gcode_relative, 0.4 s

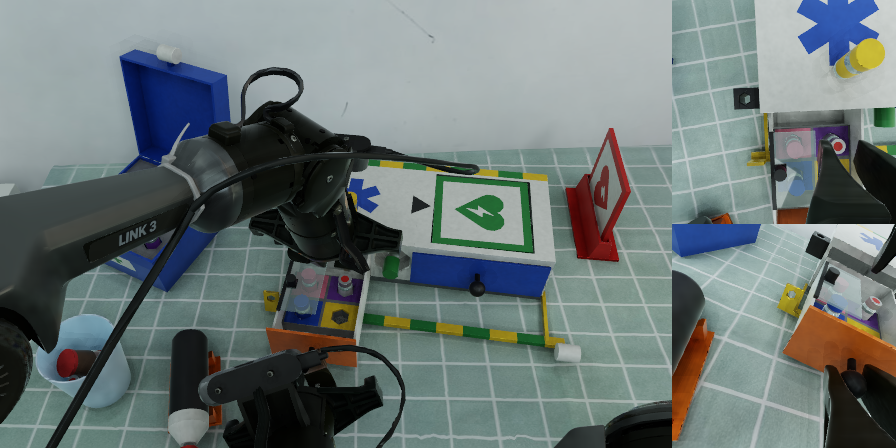R 278 73 41, 89 -1 -46, 15 -94 30, 18. L 382 43 87, 32 -10 -94, -24 -97 2, 21. Camera 10 22 557, 66 3 -75, 0 -100 -4

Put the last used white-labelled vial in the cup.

T1 G91 G1 X0.0 Y0.0 Z0.0 A0.0 B0.0 C0.0 S0.0
T2 G91 G1 X0.9 Y-3.5 Z-3.2 A0.3 B0.6 C-0.4 S20.9
